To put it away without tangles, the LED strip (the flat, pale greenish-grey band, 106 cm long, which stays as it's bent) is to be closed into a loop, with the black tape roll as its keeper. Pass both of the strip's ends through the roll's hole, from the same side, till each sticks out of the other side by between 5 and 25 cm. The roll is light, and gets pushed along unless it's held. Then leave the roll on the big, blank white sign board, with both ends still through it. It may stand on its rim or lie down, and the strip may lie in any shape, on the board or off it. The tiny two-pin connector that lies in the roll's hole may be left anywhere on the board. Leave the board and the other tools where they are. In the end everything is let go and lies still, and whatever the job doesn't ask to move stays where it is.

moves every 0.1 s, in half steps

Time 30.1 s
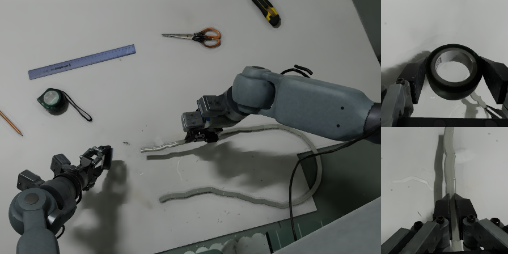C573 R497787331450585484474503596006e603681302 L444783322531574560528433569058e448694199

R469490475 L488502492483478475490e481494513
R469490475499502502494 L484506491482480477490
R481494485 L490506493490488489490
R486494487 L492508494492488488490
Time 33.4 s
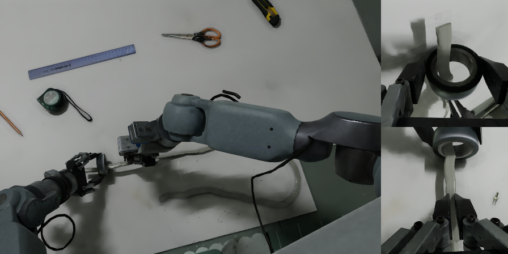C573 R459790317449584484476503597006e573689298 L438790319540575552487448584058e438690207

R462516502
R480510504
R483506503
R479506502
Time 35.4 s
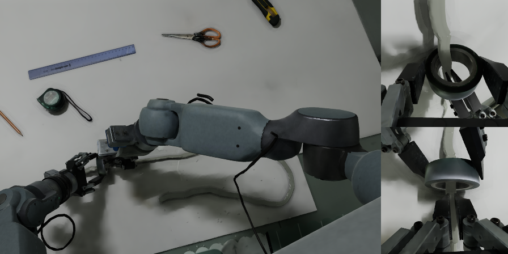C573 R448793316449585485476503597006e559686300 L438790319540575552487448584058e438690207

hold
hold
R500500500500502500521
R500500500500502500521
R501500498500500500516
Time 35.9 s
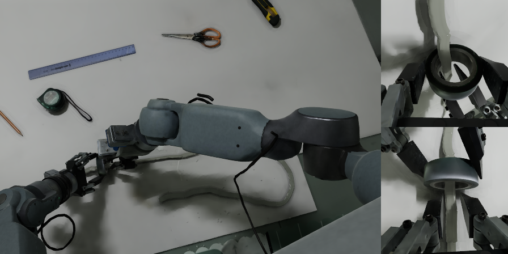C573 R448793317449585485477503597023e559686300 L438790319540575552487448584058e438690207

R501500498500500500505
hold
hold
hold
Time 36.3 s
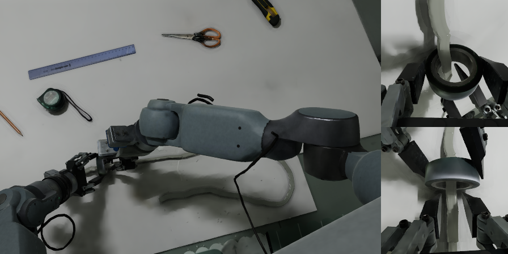C573 R448793316449585485477503597025e560686300 L438790319540575552487448584058e438690207

R519472502
R535446505
R549446498499500502505
R549458483499500502505
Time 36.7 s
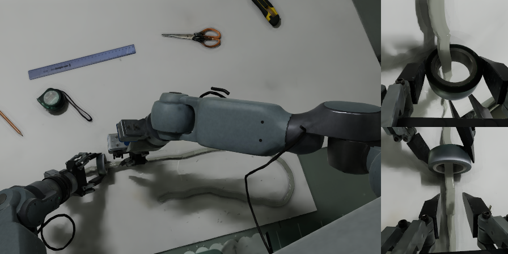C573 R457786317450585486478503597028e571686302 L438790319540575552487448584058e438690207

R538478480
R539488480
R554494478501502503500e564496500
R567504478
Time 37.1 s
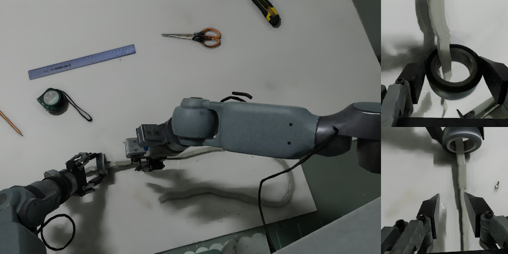C573 R468784314449585487479502598030e584686302 L438790319540575552487448584058e438690207

R566504470
R562500469499500502500
R564502474
R563502476499502502505
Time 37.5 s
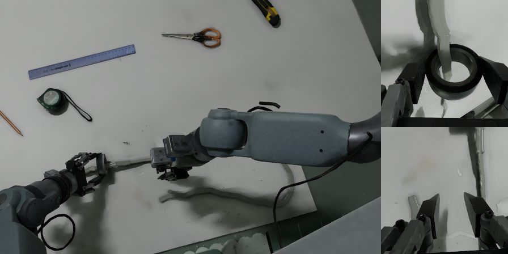C573 R482785309449585487480503598031e598685300 L438790319540575552487448584058e438690207

R563500478499504502505
R562500475
R562502475
R561504477
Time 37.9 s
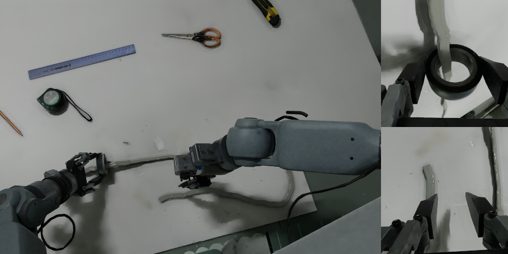C573 R495786305449585488481503598034e610682296 L438790319540575552487448584058e438690207

R557508480500502500500
R534504487
R525504487
R526508492
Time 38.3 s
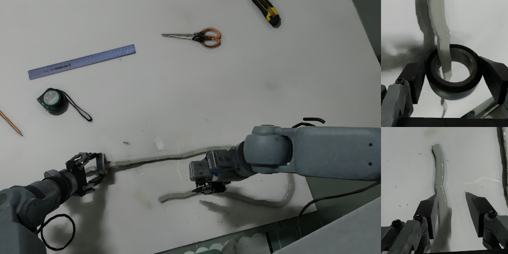C573 R503788302449585488482503598034e617680294 L438790319540575552487448584058e438690207

R530512492e519486502
R523510493e513488506
R518508495
R512504497
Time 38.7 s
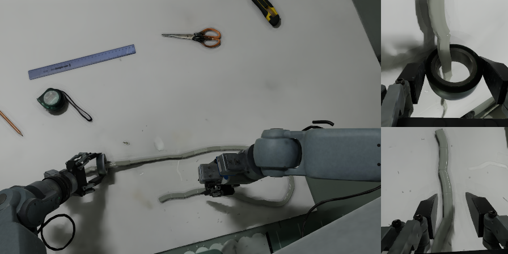C573 R508790301449585489482503598034e620678294 L438790319540575552487448584058e438690207

R513504495
R514506493
R512506492
R511506494
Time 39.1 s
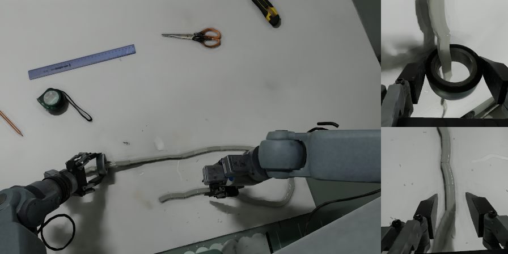C573 R511791301448585489482503598034e621677294 L438790319540575552487448584058e438690207

R506504496
hold
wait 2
R501512498
R503524499
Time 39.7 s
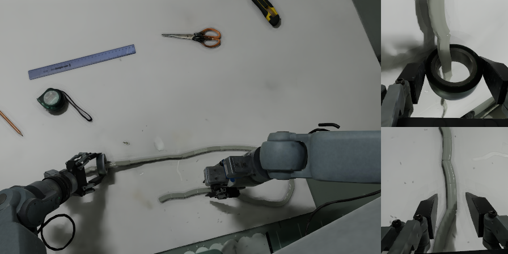C573 R511792300448585488482502598034e621677293 L438790319540575552487448584058e438690207

R503528499
R502526501
R502518501500502500491
R502514501500502500491
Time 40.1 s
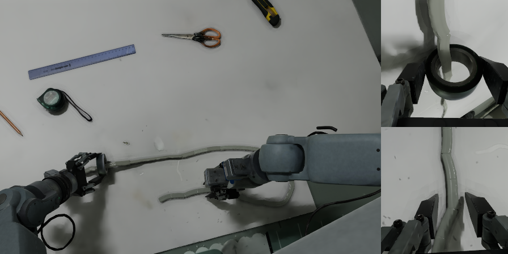C573 R511796300448585489483502598030e619679293 L438790319540575552487448584058e438690207

R501508498498500499467
R500504500500500500472
R499500502500500500484
R499500502500500500495
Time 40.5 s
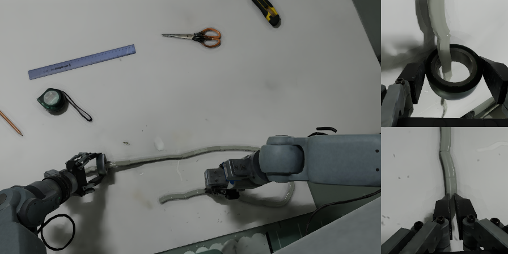C573 R511797300448585489483503598006e619679292 L438790319540575552487448584058e438690207

R500500500500500500495
R500500500500500500495
R500494500
R500488500
R487468514
R473452525
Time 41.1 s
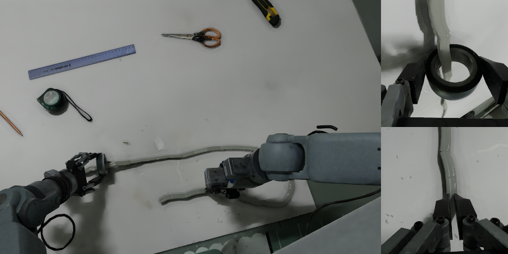C573 R511794301449585488483503598006e619678293 L438790319540575552487448584058e438690207

R455452546
R448462551501502503495
R459476543
R461482544500504500495
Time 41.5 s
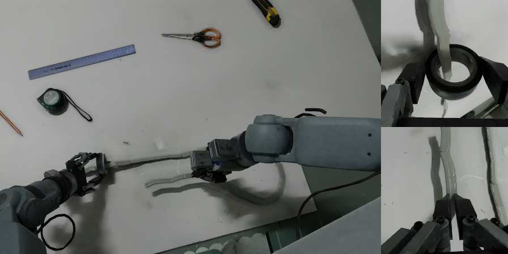C573 R502787309448585489484503599006e615679298 L438790319540575552487448584058e438690207

R461486548
R456482550
R476490533
R482494525500504500494
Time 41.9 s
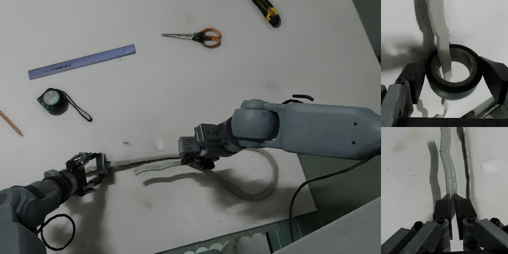C573 R496785316448585490485503599006e609679301 L438790319540575552487448584058e438690207

R480494524
R478490525
R483490523
R487494518
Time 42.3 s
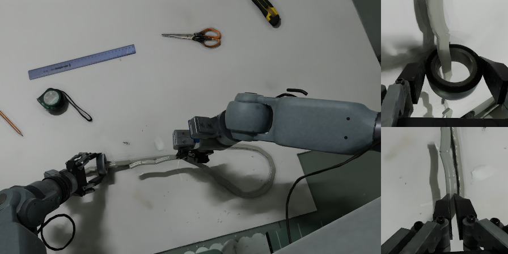C573 R492784320448585490486503599006e606680302 L438790319540575552487448584058e438690207

R488496517
R489496515
R490494513e490492517
R488494512500502500494e490490517
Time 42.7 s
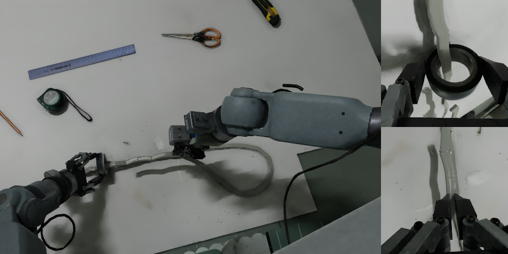C573 R490783322448585490486504599006e604679304 L438790319540575552487448584058e438690207

R492496512
R499500506
hold
hold
hold
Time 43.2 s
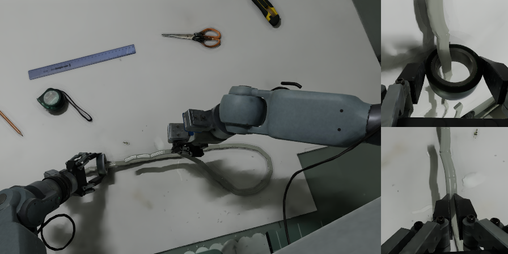C573 R489783323448585490487503599006e603679305 L438790319540575552487448584058e438690207

R481508498
R463514494
R455518493
R460520495
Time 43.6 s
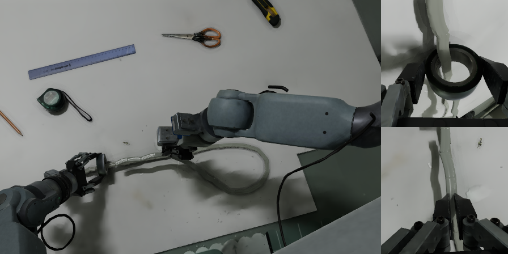C573 R482785322448585490487504599006e597681305 L438790319540575552487448584058e438690207

R462516496
R463510494
R465504495
R467502496
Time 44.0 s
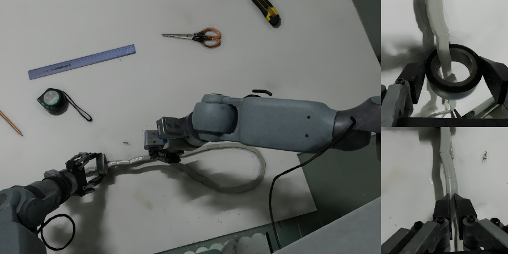C573 R475787320448585490487504599006e589684304 L438790319540575552487448584058e438690207

R462504496
R459504495
R449508492e449502506
R439510490e438500505
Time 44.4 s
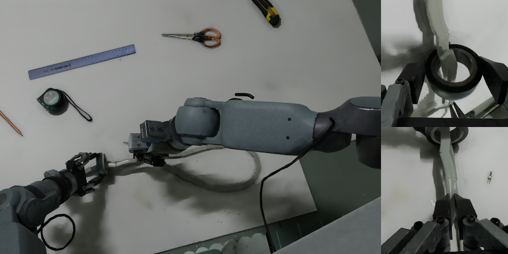C573 R465788318448585490487504599006e581685304 L438790319540575552487448584058e438690207

R462506496
R469506497
R465510500
R457506494
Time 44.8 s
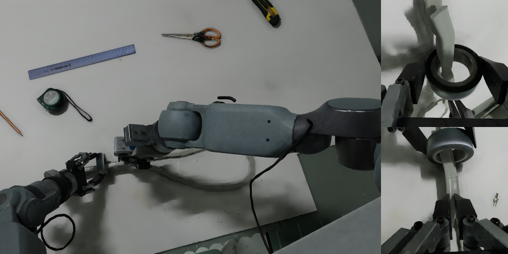C573 R457789316448585490487504599006e572685304 L438790319540575552487448584058e438690207

R475504497
R486506502
R482504501e478490510
R477502496e475490511
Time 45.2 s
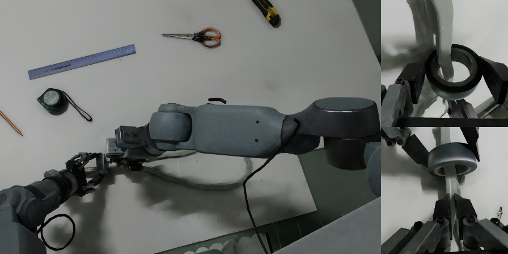C573 R452790316448585490487504599006e567685304 L438790319540575552487448584058e438690207

R482502501
R485504500
R485502500
R484500497
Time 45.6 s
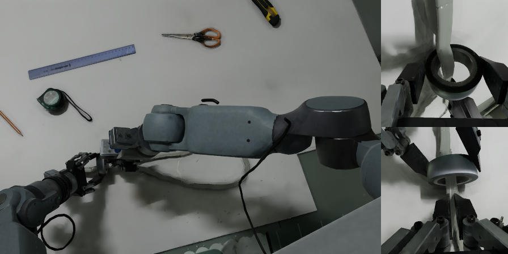C573 R449791316448585490487503599006e564684304 L438790319540575552487448584058e438690207

R486500498
R492500499e490492508
Re496492509
R500500504
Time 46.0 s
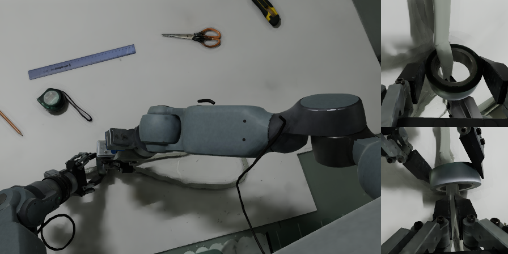C573 R448791315448585490487504599006e562683305 L438790319540575552487448584058e438690207

hold
hold
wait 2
R500500500500500500521 L500502500
R500500500500500500521
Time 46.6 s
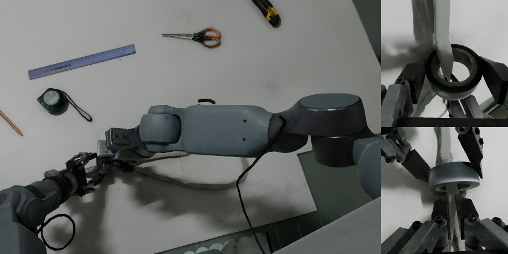C573 R448791315448585490487503599015e563683305 L438790319540575552487448584058e438690207

R510482502500500500517 L500502500500500500516
R523464504500500500505 L498502499500500500516e480488500
R524452504 L490486489500500500512e469480482
R520446500e545480531 L479472473
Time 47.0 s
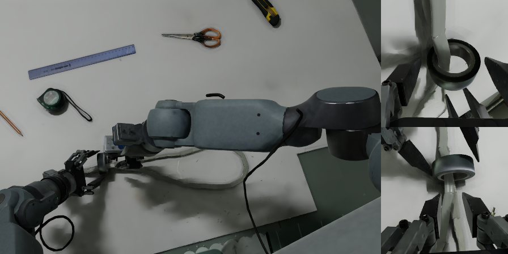C573 R453785317448585490487503599026e570682308 L437788318540575552487448584071e435688205

R529446500e551474534 L477460472
R542448504 L483458475
R542454499500498500507 L479448473
R537456497499500502507 L475440473e461464454
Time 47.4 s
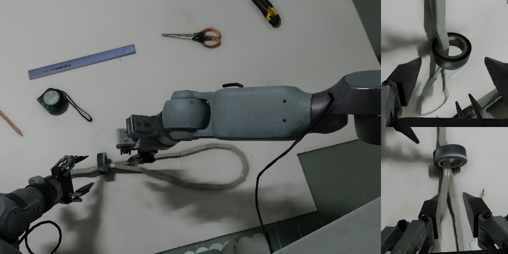C573 R462776318449585491487503599029e580677314 L432779312540575552487448584071e430684196

R525462498499500502505 L479448479e464466462
R527468499499500502505e532470526 L482450477
R529468498e533464528 L485448474
R531468505 L478448477
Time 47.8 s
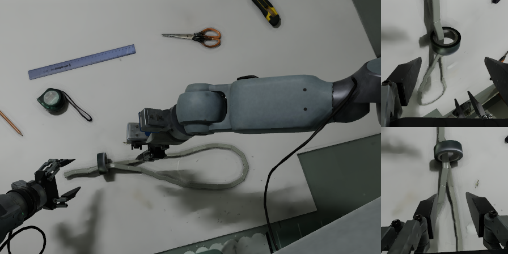C573 R469770320448585491488503599035e588672318 L427768307540575552488448584071e424678189

R517480497 L490468489
R511484494 L496476489
R512484497e511474520 L495476487e501494483
R515484500e509468524 L489476486e502496481
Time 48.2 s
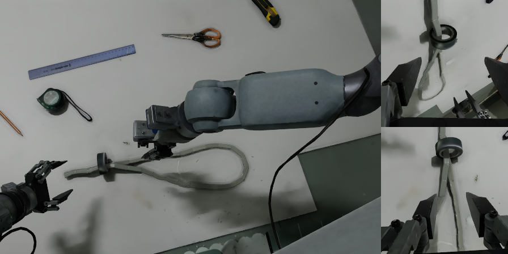C573 R472767320448585491488504599036e591669320 L424763305539576552488448584071e423675186

R511486500 L495478491
R509490495 L499484493
R506490496 L496486494
R507490499e500472520 L497488492
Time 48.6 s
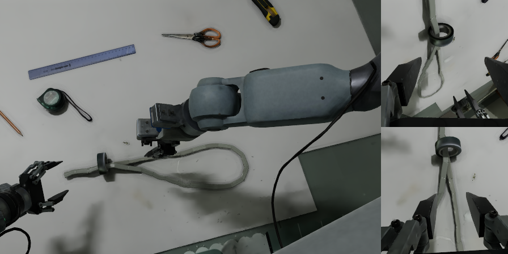C573 R474765320448585490488503599036e593666322 L423759304539575553488448584071e422674184

R507492499e497468525 L499488493e507502490
R508492501 L499488493e509506491
R506494496 L502490496
R502496495 L503496497
